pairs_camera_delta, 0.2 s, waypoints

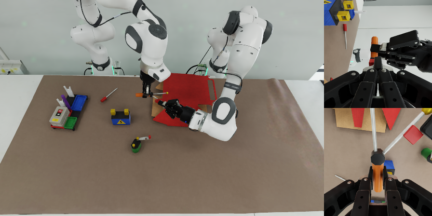R -85 -67 936, -21 59 78, 7 80 -59, 18. L -5 -23 900, -88 -40 26, 5 -61 -79, 1. Camera 891, 4 -60 -80

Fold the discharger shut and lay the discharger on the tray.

R: position x=+11 y=-11 z=-6 rotation rx=-0.8 ry=+7.1 rz=+5.9 grip=-18 | L: position x=-8 y=-10 z=+3 rotation rx=+0.7 ry=+1.1 rz=+1.2 grip=+1
